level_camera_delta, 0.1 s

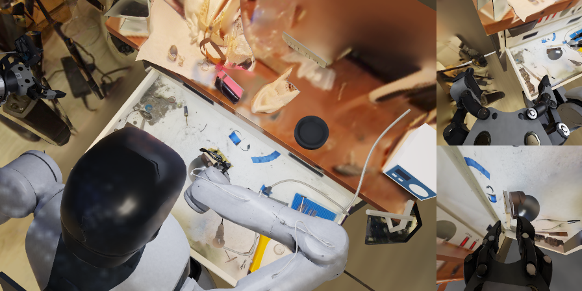R -1 1512 365, 11 91 41, -69 37 -62, 31. L -425 1303 575, 71 56 43, 52 -1 -85, 121. Camera 1659, 0 96 28, 100 0 0

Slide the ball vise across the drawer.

R501507504500500500499
